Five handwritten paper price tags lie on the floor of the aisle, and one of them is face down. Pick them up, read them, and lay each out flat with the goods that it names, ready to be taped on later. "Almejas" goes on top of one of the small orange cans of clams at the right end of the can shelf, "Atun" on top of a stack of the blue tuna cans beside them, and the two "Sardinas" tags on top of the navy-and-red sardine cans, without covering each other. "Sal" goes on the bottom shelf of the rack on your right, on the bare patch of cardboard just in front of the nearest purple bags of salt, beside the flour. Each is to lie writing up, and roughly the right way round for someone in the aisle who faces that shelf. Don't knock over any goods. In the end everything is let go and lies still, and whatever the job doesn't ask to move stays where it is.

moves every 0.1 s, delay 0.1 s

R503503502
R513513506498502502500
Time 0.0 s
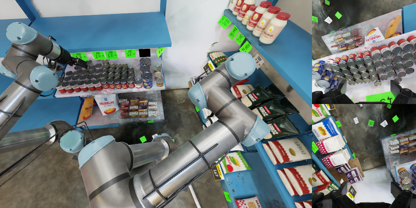C557 R565631359510587548403498523088 L389631401510587548403499523088

R527528513496504505500
R543549521494507508500
R557572528491510512500
R567597533489513514500
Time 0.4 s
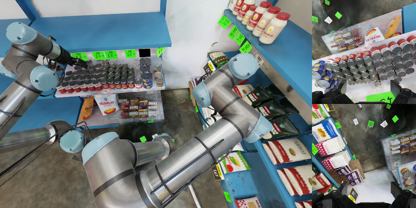C557 R571637362508589545403496526088 L389631401510587548403499523088

R554582527490511512500
R555601527488513513500
R553620525486514514500
R541600519489512511500
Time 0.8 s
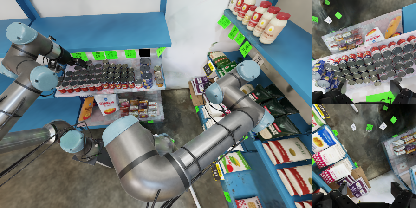C557 R585658369502593537408488536088 L389631401510587548403499523088

R539622517487514512500
R533641512485515513500
R524616508487512511500
R517634502485514512500
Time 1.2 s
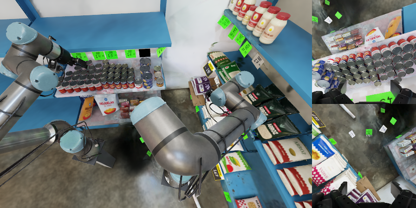C557 R596687374496596527414483548088 L389631401510587548403499523088

R507646494483515512500
R502618493486512509500
R493629486485513510500
R484632479484513509500
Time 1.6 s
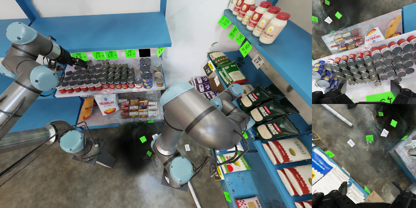C557 R599719374489598515422482560088 L389631401510587548403499523088

R485604482487510507500
R478607476486511507500
R473602472486510507500
R469598470486510506500
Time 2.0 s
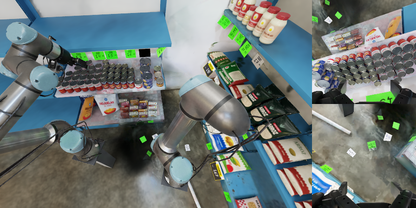C557 R596746369483598505429484569088 L389631401510587548403499523088

R470586470487509506500
R475566476490507504500
R482543483493504503500
R489525490496502502500
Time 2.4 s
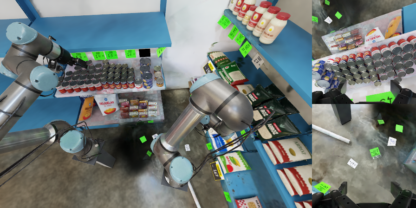C557 R589767363479598496435489575088 L389631401510587548403499523088

R494513494
R497507497
R498504498
R499502499
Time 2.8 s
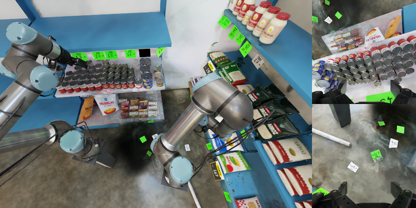C557 R587771361477597494436490576088 L389631401510587548403499523088

hold
hold
R502504500500501499500
R506514501500503498500
R512531502500506497500
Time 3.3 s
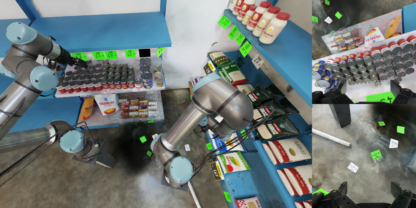C557 R587772361477597494437490577088 L389631401510587548403499523088

R518551503500509495500
R524572502499513494500
R526591499499517492500
R523608494499519491500
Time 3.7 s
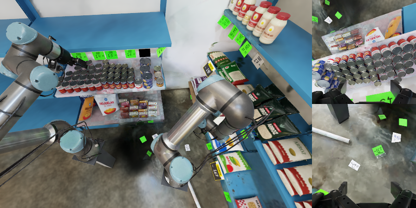C557 R590783361480598495442492581088 L389631401510587548403499523088

R518620487500522490500
R509627480500523490500
R499628472500524490500
R496597476500518492500
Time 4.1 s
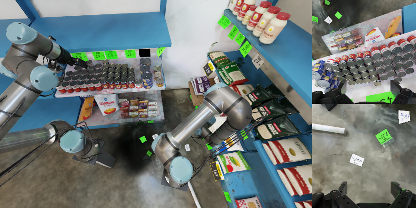C557 R595811359487599497456497590088 L389631401510587548403499523088

R488593472500518492500
R481587469501518492500
R476585465501518492500
R472579464501517493500
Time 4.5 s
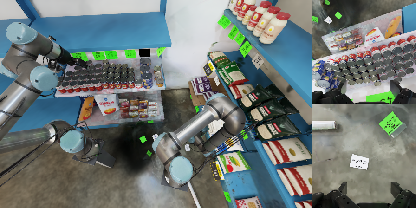C557 R593835352494600499471500596088 L389631401510587548403499523088

R473566467501515494500
R478548474501511496500
R485530483501507497500
R491517490500504498500
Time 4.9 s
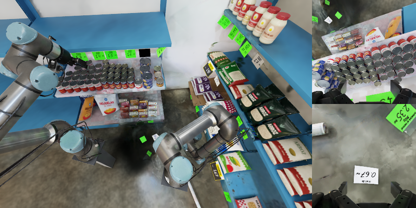C557 R586852344499600500483500599088 L389631401510587548403499523088

R496508496
R499504498
hold
hold
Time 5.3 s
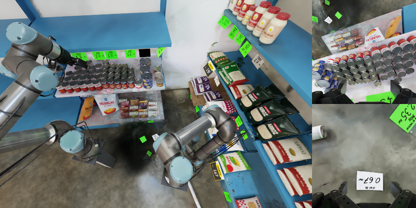C557 R584855342500600500486500599088 L389631401510587548403499523088

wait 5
R501509502
R501527504500502500500
R501536505
R500532504
R500523502
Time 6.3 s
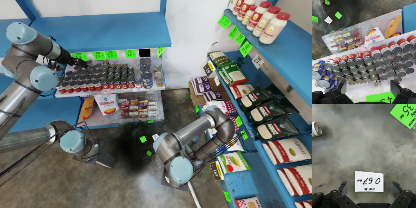C557 R585860343500600500487500599088 L389631401510587548403499523088

R499513501
R499506500
R499503500
hold
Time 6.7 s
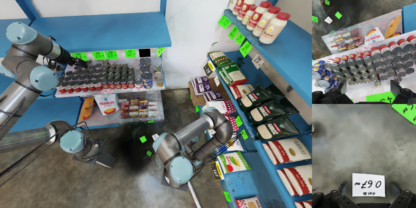C557 R585864344500600500487500599088 L389631401510587548403499523088

hold
hold
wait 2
R500500500500500500475
R500500500501500500475
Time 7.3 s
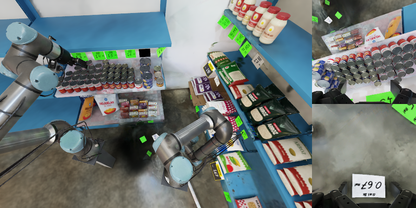C557 R585864343500600500487500599088 L389631401510587548403499523088

R500500500501500500475
hold
R500499500500500500490
R499497499
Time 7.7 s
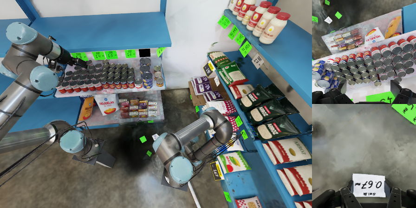C557 R585864343500600500487500599064 L389631401510587548403499523088

R499495499
R501495500
R501496500
R502497501
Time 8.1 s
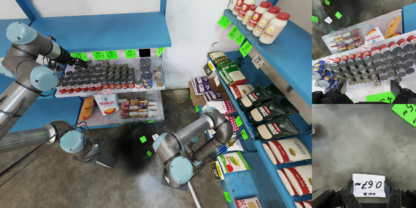C557 R584863343500600500487500599064 L389631401510587548403499523088

R502498501
R502498501
hold
hold
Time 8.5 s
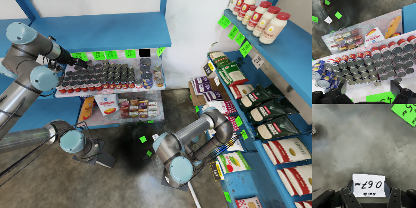C557 R585863343500600500487500599064 L389631401510587548403499523088

hold
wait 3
R500488500500500500493
R500476500500500500493
R496458515500505500493
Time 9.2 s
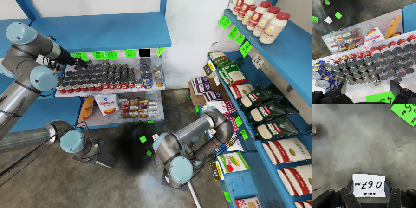C557 R585862343500600500487500599064 L389631401510587548403499523088

R492443530500510500490
R488433544500514500490
R484427553500517500490
R487443543500514500490
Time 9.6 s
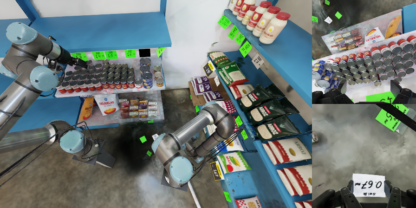C557 R583850349500600500494500600064 L389631401510587548403499523088

R486441545500515500490
R485440547500516500490
R484433552500517500490
R483428557501518500490
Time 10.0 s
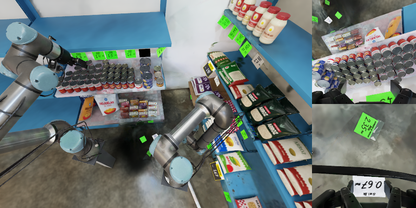C557 R580835361500600500507500600064 L389631401510587548403499523088

R486443545501514500490
R486442546501515500490
R485440548500515500490
R484433553500517500490
